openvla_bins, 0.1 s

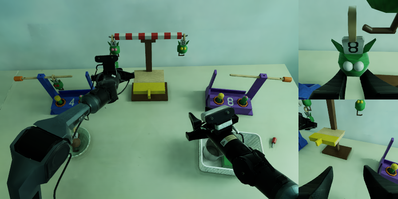R 163 45 628, -32 -50 80, 93 -31 18, 53. L -142 -118 813, -5 -42 91, 100 -6 3, 23. Camera 766, -2 -56 -83

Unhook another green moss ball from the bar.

128 128 128 128 128 128 139 128 128 128 128 128 128 37
